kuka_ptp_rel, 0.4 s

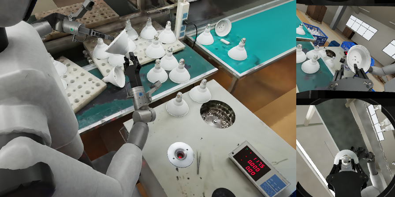R joints 18 4 -51 -67 132 50 23, 362 199 317, 20 85 49, -42 53 -74, 32. L joints 41 44 -42 -105 -69 37 -65, 330 322 351, 61 -80 -4, -62 -50 60, 34. Camera 114 -396 811, 32 56 -77, 87 -50 0

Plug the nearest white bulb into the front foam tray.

R: GRIP(0.0)
L: PTP_REL {A1 -4.34, A2 0.99, A3 5.84, A4 -1.65, A5 -2.11, A6 -0.53, A7 6.52}
L: GRIP(33.7)
